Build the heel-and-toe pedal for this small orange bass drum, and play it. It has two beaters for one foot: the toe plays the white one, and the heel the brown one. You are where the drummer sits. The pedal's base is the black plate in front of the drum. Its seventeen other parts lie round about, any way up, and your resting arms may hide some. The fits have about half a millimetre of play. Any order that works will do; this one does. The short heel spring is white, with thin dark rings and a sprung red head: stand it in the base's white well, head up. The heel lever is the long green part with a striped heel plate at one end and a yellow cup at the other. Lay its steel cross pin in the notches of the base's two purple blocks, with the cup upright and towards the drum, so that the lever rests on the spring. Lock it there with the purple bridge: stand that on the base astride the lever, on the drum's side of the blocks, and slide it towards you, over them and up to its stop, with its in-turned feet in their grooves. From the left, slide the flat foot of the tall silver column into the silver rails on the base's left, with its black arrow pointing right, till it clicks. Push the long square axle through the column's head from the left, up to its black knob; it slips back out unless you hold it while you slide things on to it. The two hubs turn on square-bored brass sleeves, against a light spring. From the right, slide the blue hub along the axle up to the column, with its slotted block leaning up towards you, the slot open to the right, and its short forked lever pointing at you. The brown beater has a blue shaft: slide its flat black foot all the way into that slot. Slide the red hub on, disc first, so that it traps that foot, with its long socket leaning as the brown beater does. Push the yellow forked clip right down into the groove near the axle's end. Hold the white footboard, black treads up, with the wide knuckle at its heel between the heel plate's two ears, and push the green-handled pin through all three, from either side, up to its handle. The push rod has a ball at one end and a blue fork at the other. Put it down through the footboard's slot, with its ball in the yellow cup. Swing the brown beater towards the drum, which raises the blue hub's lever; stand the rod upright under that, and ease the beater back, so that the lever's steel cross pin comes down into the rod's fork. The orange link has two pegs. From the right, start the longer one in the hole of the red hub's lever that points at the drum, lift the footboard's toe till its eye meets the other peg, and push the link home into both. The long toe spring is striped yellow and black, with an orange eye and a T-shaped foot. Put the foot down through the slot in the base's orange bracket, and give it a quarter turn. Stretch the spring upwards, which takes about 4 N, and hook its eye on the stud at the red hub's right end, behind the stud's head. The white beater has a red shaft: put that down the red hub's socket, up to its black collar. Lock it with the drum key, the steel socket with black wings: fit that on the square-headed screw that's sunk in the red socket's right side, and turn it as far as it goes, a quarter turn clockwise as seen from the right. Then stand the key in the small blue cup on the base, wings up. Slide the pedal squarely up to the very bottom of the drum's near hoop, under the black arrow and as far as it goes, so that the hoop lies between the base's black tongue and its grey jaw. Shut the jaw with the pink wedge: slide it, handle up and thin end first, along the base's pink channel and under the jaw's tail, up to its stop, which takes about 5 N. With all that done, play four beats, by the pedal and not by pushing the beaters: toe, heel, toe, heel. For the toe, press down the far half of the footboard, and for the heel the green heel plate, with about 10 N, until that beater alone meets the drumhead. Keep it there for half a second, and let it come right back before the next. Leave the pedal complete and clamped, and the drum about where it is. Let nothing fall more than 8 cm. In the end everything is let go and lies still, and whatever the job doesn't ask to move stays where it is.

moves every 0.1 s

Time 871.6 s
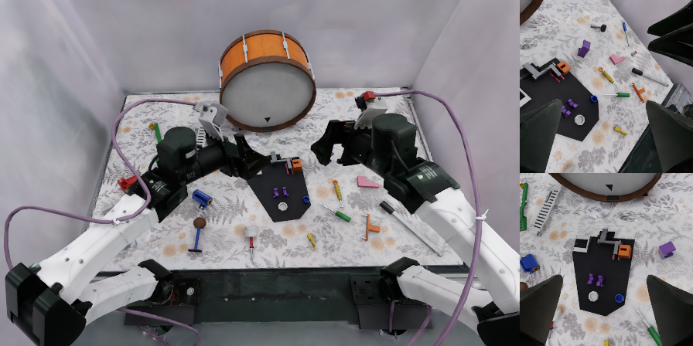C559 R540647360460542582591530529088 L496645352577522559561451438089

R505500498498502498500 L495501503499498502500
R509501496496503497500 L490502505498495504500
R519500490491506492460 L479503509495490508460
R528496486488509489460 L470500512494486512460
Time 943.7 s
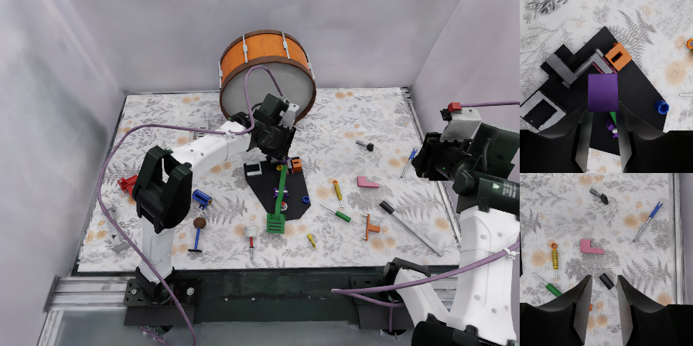C559 R594650349500558582600501500025 L516687379544580540581483444024

L459490461481493501490
L466491467485494501490
L466489465485493500490
L466490462484493501490
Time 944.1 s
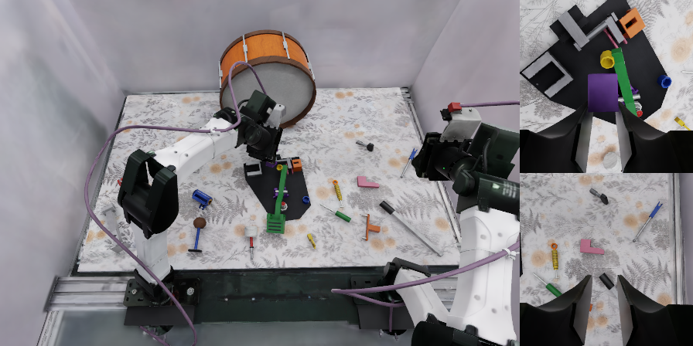C559 R594650349500558582600501500025 L505684372539586532586478453024

L462490456482492501490
L469490464485493501490
L468491462483492500490
L467493458481491501490
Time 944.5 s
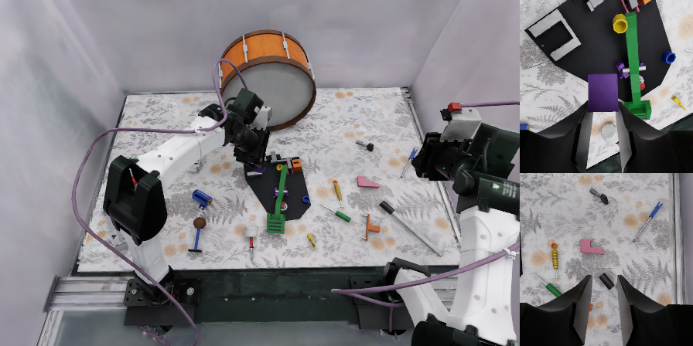C559 R594650349500558582600501500025 L496681366536590525589475462024

L467496457480491501490
L469504459478488502490
L474512462476486501490
L479522466473484502490
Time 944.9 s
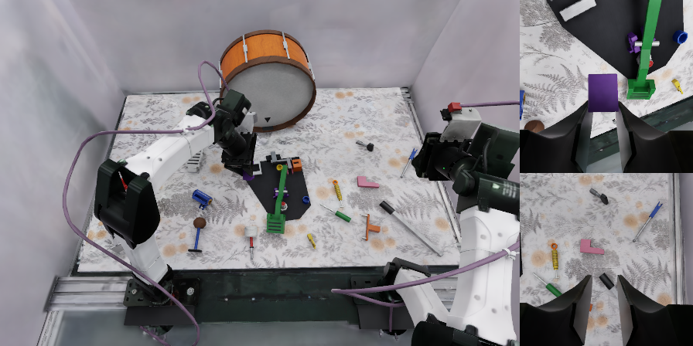C559 R594650349500558582600501500025 L488681359531594515593473477024

L481528469471483502490
L484531472471482503490
L485535472470482503490
L486533470470481504490
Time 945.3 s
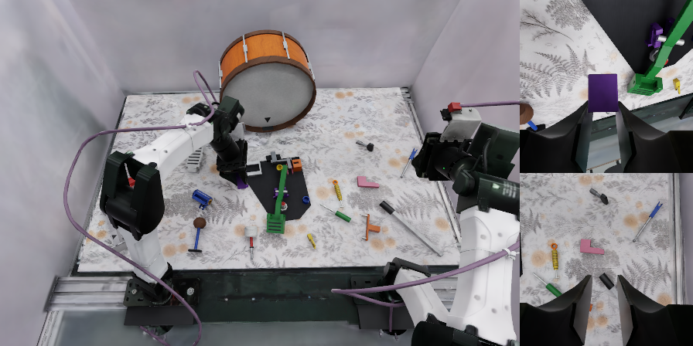C559 R594650349500558582600501500025 L483688356527596500596473498024

L486529470470481504490
L487526470470481504490
L487525469470480504490
L487522468470481504490
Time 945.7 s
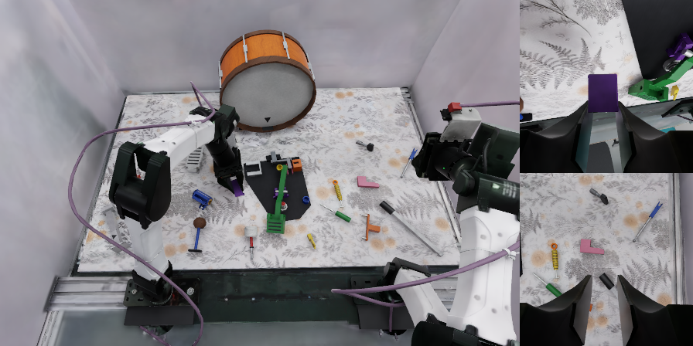C559 R594650349500558582600501500025 L480696354524596486596479520024

L488518468471482504490
L491513470475485503490
L492510471477486503490
L494507472479488503490
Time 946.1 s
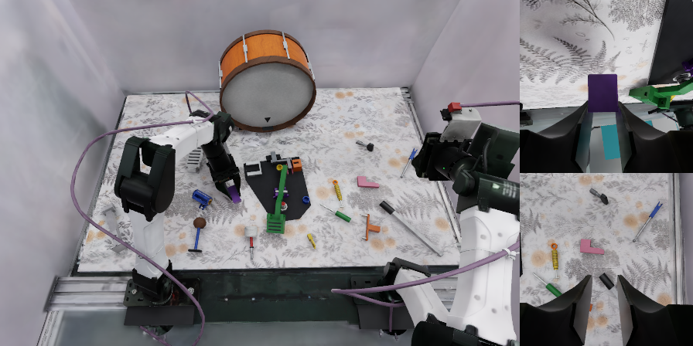C559 R594650349500558582600501500025 L477701351524594475593486535024

L494507472479488503490
L493507473479489503490
L494504474481491502490
L494503474482491502490
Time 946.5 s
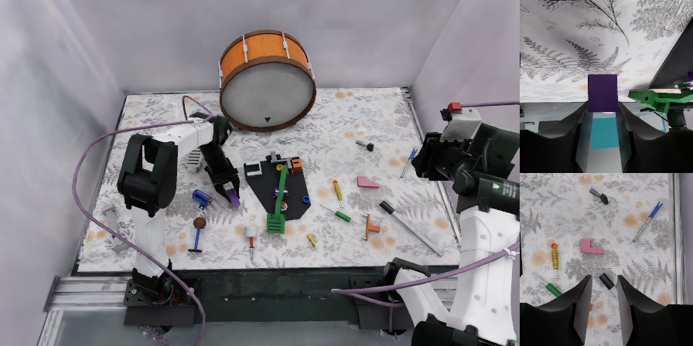C559 R594650349500558582600501500025 L476703350524592469590491542024

L494502474482491502490
L495501475483493502490
L496501475485494502490
L497499476486496501490
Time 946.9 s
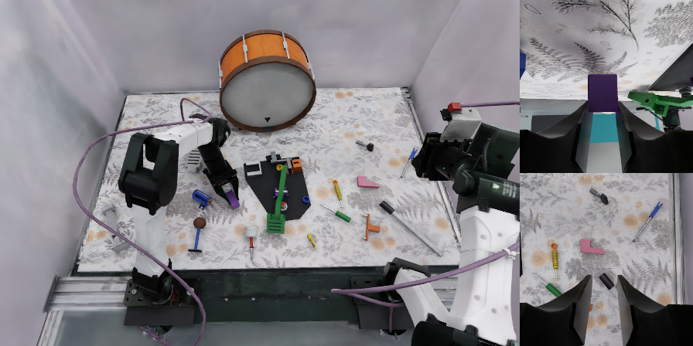C559 R594650349500558582600501500025 L476704349524591466589494546024

L497497477488496501490
L497497478488497500490
L497497478488497500490
L498497480489497500490
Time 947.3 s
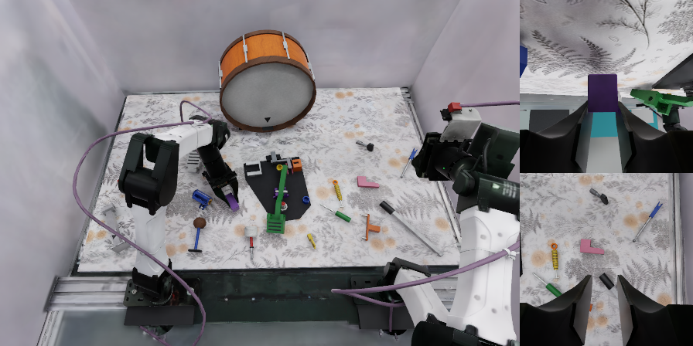C559 R594650349500558582600501500025 L475704346524589461588497548024

L498497487492498501490
L499498492496499501490
L499499497
hold
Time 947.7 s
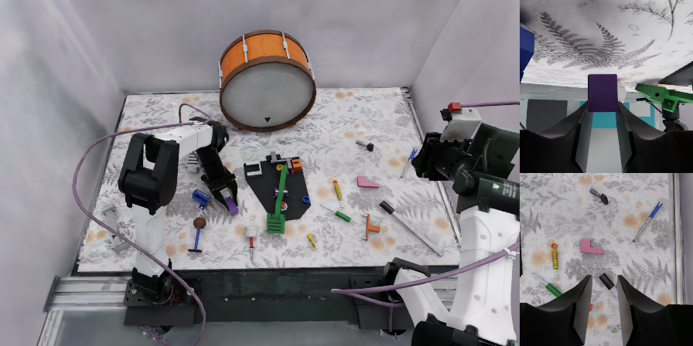C559 R594650349500558582600501500025 L475703343524587457587500549024

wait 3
L500502500
L500504500
L501507501502501500490
L501509503504501500490
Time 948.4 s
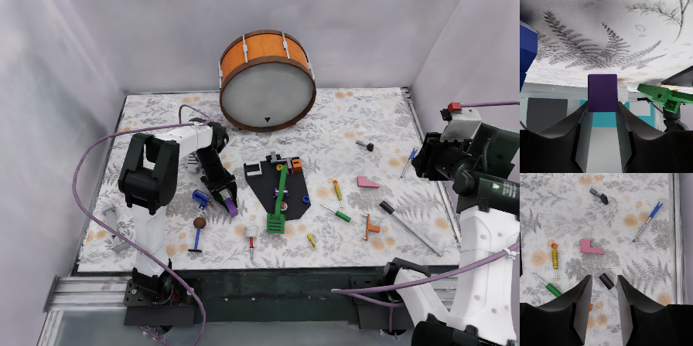C559 R594650349500558582600501500025 L475704342524586456587501549024

L502509504505501500490
L502511505506501500490
L503511506506501500490
L503510507506501500490
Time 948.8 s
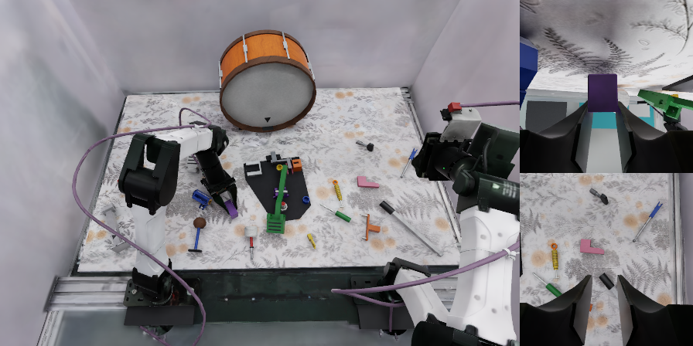C559 R594650349500558582600501500025 L474706342524587456587501550024

L503510507506502500490
L502510507505502501490
L502510505505502501490
L502510505504502501490
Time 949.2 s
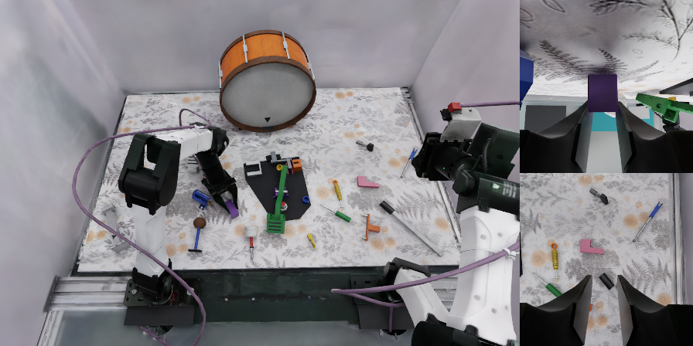C559 R594650349500558582600501500025 L475708343525587458587499550024

L501510504503502501490
L501509504503502501490
L501509504504502501490
L500500500500500500490
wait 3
L500500501500500500516
L500500501500500500516
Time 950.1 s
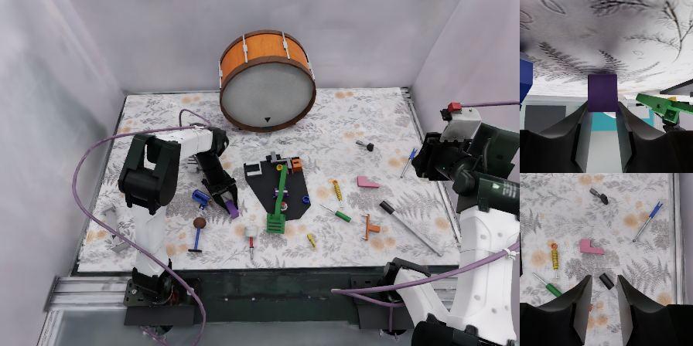C559 R594650349500558582600501500025 L475708343525587458586499550024

L500500501500500500515
hold
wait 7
L499497503
L498494504
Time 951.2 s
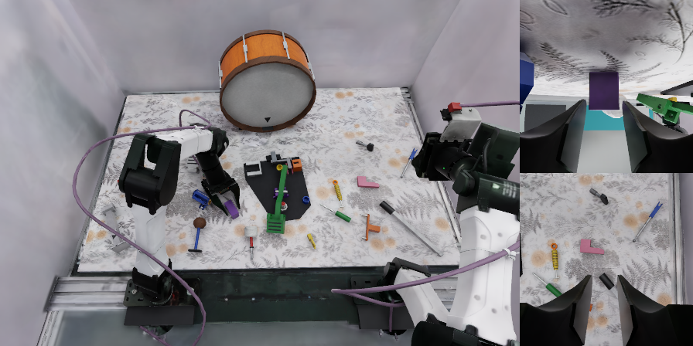C559 R594650349500558582600501500025 L475708342525587458586500550039

L496487507
L494480511
L493477510502503500500
L493477508502506500500
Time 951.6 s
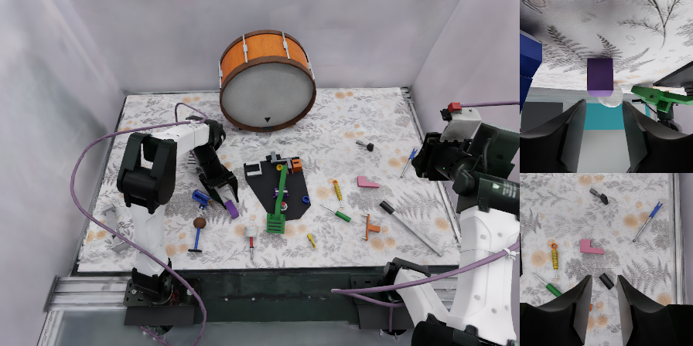C559 R594650349500558582600501500025 L474703346526587459586499552039

L494483500505513500500
L496487496507519499500
L497492493510524499537
L498492493513527498537
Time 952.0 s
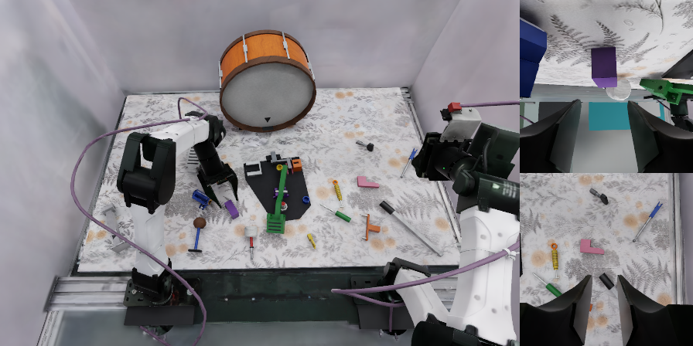C559 R594650349500558582600501500025 L472701346524588458590497544050

L500491495516530497525
L500489497517531497500
L499489499518531497500
L499491499518531497500
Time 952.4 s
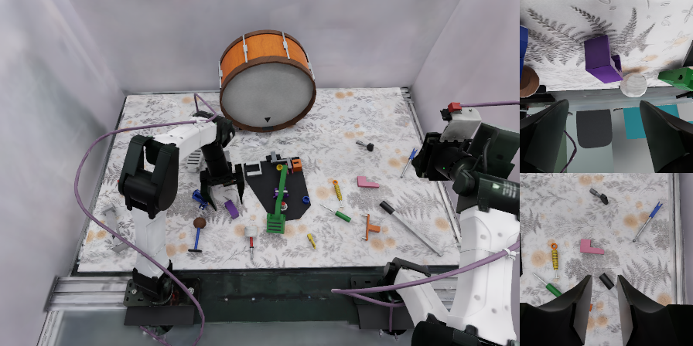C559 R594650349500558582600501500025 L473699343515591462598490516076

L499493501517531497500
L499493501517531497500
L498494502517531497500
L498494502517531497500
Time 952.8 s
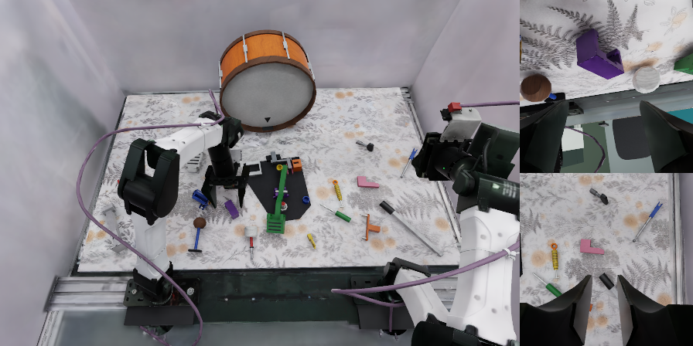C559 R594650349500558582600501500025 L474698342509594468599487489076

L499494503517532497500
L499493504517532498500
L500493505516532498500
L500493505516532498500
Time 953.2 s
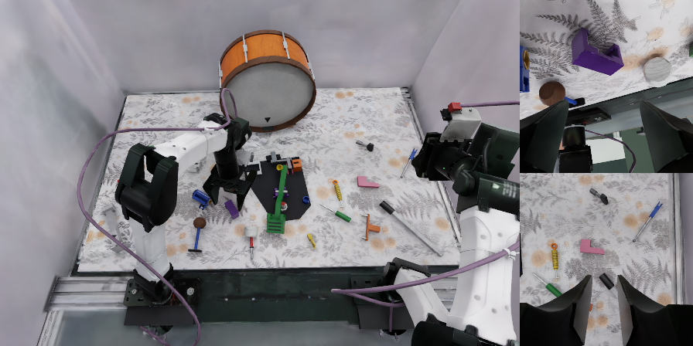C559 R594650349500558582600501500025 L474696342505597476592486462076

L500493506516532498500
L501492507516532499500
L502495509516531499500
L503499510516531499500
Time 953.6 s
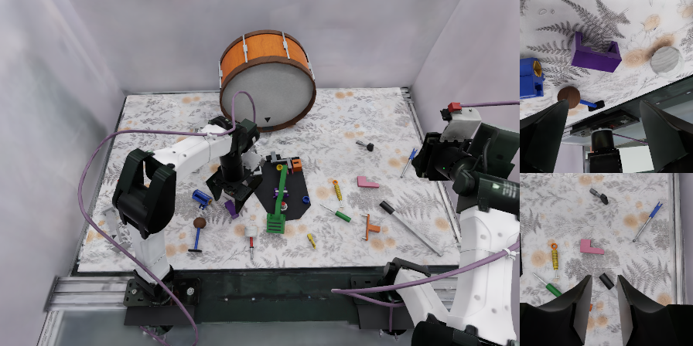C559 R594650349500558582600501500025 L474695341501598483580489441076

L503504510515528499500
L503506510514524499500
L504507511513520499500
L505506512512517498500
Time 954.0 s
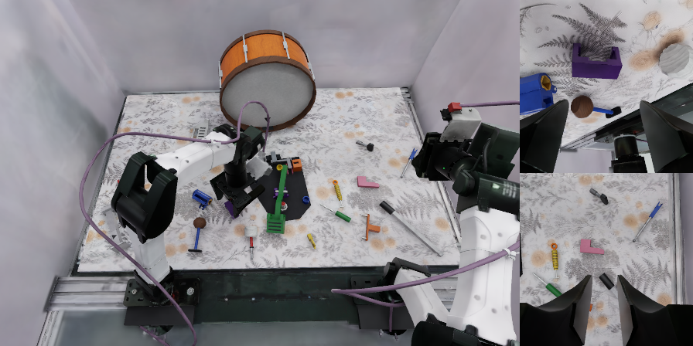C559 R594650349500558582600501500025 L474698341498599489564493424076

L505503511511514498500
L506503511511513498500
L506503510511513498500
L505501509510511498500
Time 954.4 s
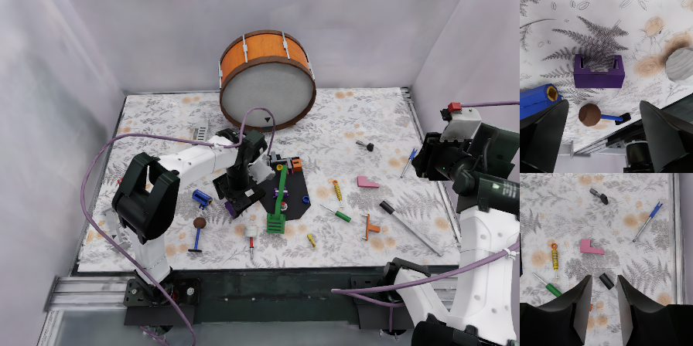C559 R594650349500558582600501500025 L475701342498600492557495418076

L505498508509509498500
L505496509509506498500
L504495508508505498500
L504495507508505498500
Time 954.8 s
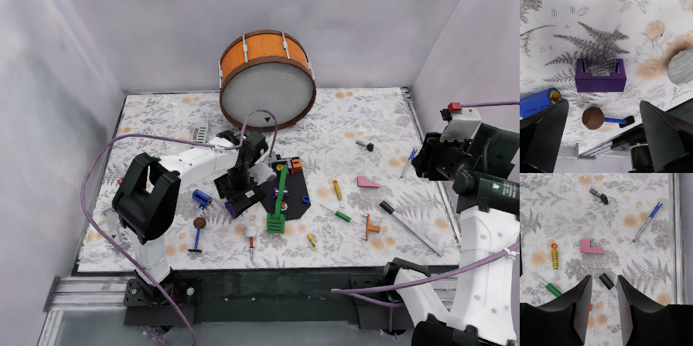C559 R594650349500558582600501500025 L475701343498600494555496416076

L504495506508505498500
L504495505507504498500
L503497505504502499500
L501500503
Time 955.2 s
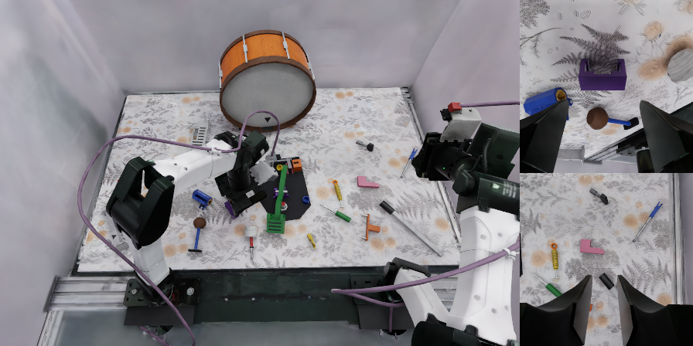C559 R594650349500558582600501500025 L476699344500600500551500414076

L500502502
hold
hold
hold
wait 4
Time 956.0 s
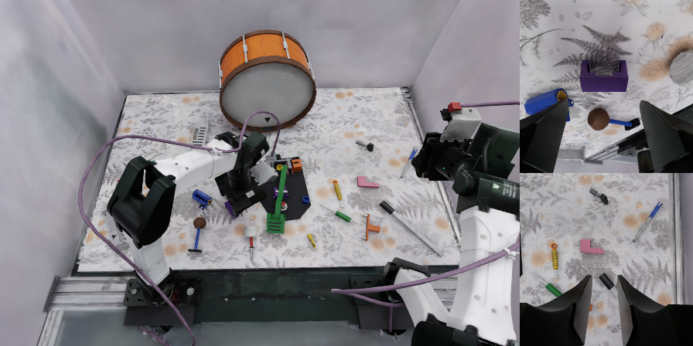C559 R594650349500558582600500500025 L476700344499600500551500414076

hold
L501499501
L501498501
L501499501
L501500502502501500500
L501503502
L500506501
L500506500
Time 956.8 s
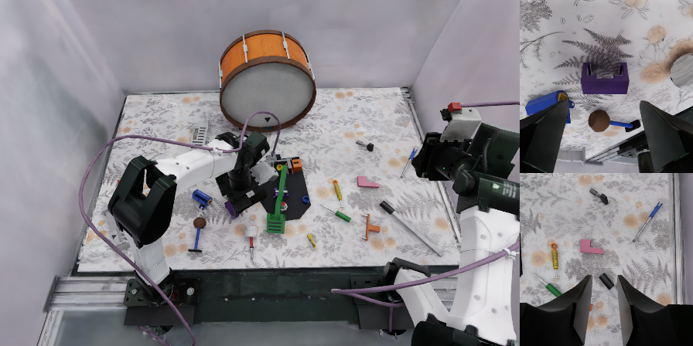C559 R594650349500558582600500500025 L476700344499600500551501414076

L499509499
L497512497
L496513496
L495515495497500502500
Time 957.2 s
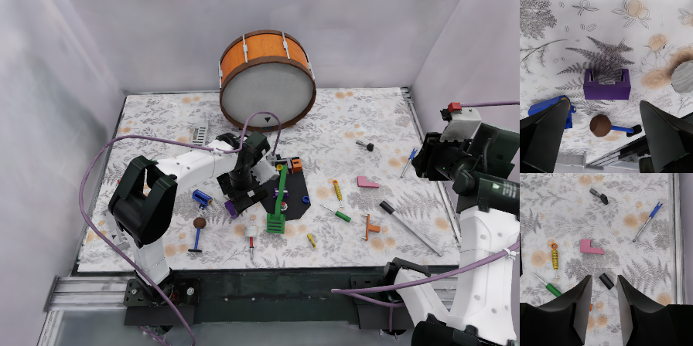C559 R594650349500558582600500500025 L477701345501600502551502414076

L495516494497500503500
L495515494497500503500
L495515494498501503500
L494515494498500502500
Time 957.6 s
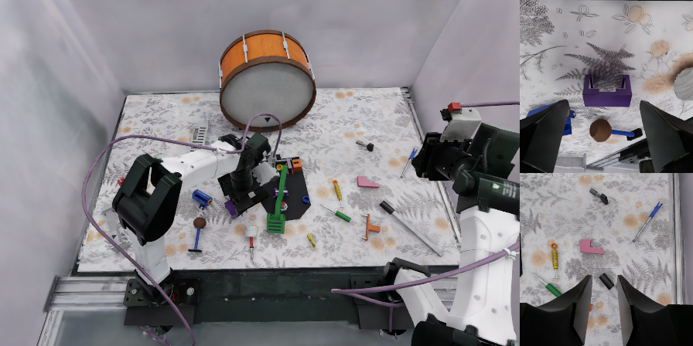C559 R594650349500558582600500500025 L477704346500600501551501414076

L494515493498500502500
L494516493498500502500
L494516494498501503500
L494515494498501502500
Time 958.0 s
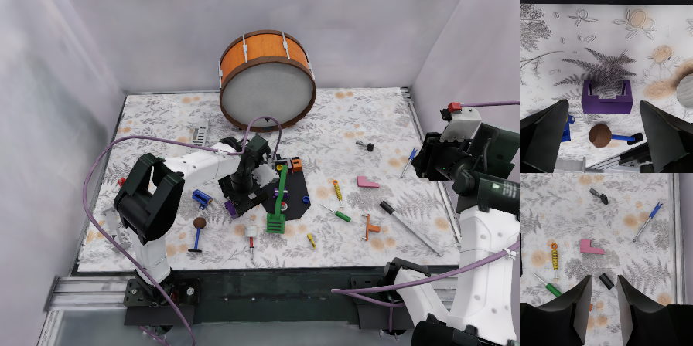C559 R594650349500558582600500500025 L477706346500600501551501414076

L494515494498501503500
L494516493498501503500
L494514493498501502500
L494513493498500502500
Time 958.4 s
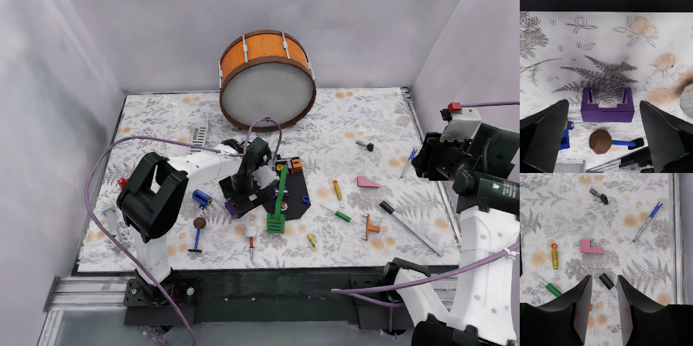C559 R594650349500558582600500500025 L477709346499600501551501414076

L494511493498500502500
L495510494498501502500
L494509493498501502500
L494508492497501503500
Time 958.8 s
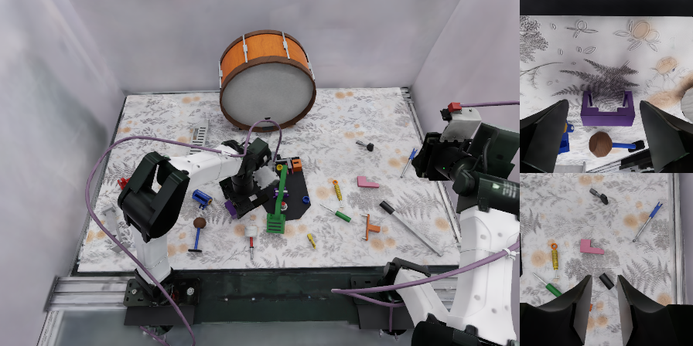C559 R594650349500558582600500500025 L477709346499600501551501414076

L494508492497501503500
L493507492497500503500
L494506493498500502500
L495504495
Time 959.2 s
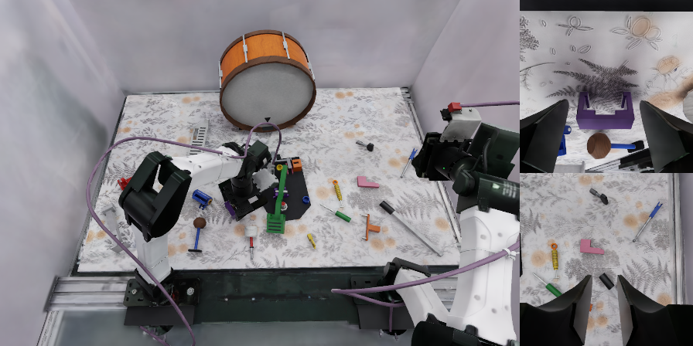C559 R594650349500558582600500500025 L476711345498600499551500414076

L498501498
hold
L501498501
L501498501
L501499501
L501499501
L501499501
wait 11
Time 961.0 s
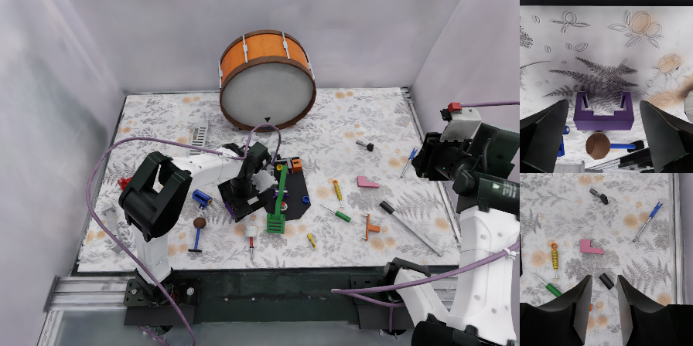C559 R594650349500558582600500500025 L476712344497600499551500414076

L500499501500500500460
L500499501500500500460
L500499501500500500460
L501499501500500500460
